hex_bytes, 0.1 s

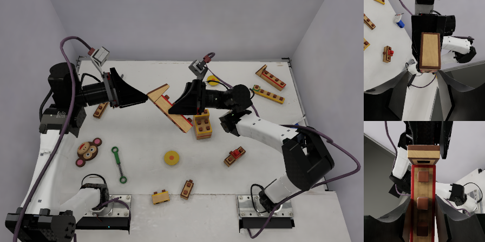R -22 593 371, -96 -26 -12, -28 82 50, 32. L -111 564 397, 92 11 37, 28 -85 -45, 46. Camera 965, 1 87 49, 100 -1 0

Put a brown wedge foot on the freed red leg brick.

8047FB7FD800800800FFF84A81B7E384082B7F5832
